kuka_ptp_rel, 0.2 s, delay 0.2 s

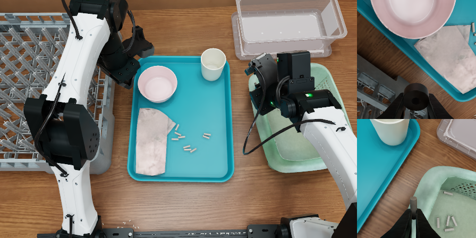R joints 8 82 57 -30 -5 -22, 366 -191 147, 56 16 -82, 45 -88 14, 4. L joints -10 128 125 -94 7 35, 392 157 158, -13 -11 -99, -70 -70 17, 21. Camera 9 19 868, 36 1 -93, -2 -100 -1

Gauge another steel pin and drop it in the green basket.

R: PTP_REL {A1 -0.73, A2 1.41, A3 0.58, A4 -1.75, A5 1.19, A6 -1.51}
R: GRIP(17.8)
L: GRIP(0.0)
